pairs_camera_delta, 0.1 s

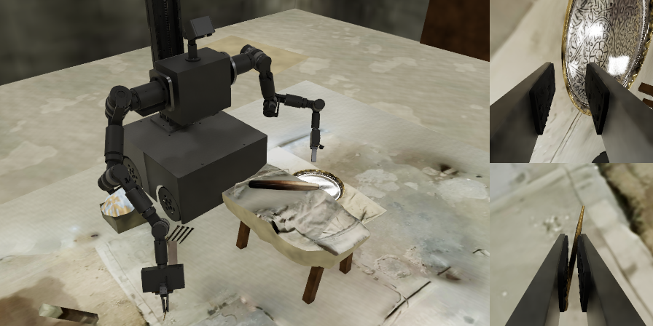R -301 553 1644, 7 99 8, -99 8 -11, 6. L 388 -19 2427, -6 100 -6, -8 -6 -99, 24. Camera 1425, 0 -83 -56

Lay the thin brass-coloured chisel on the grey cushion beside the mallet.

R: position x=+5 y=-3 z=+0 rotation rx=-0.1 ry=-0.1 rz=-0.1 grip=-6 | L: position x=+0 y=+0 z=+0 rotation rx=+0.0 ry=+0.1 rz=+0.0 grip=+1
